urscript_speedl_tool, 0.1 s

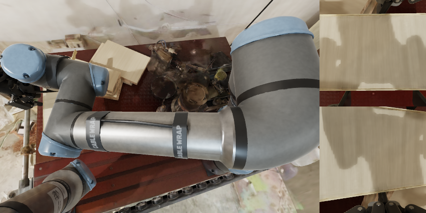R -276 571 274, -11 95 29, -24 -31 92, 0. L -401 587 245, 36 93 9, 25 0 -97, 88. Camera 748, 11 93 34, 99 -12 0

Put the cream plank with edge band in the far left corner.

speedl(in_tool([0.040, 0.040, 0.016, 0.00, 0.00, 0.00]), a=5) # right
rq_move(254) # right
speedl(in_tool([-0.039, -0.042, -0.012, 0.00, 0.00, 0.00]), a=5) # left
rq_move(0) # left
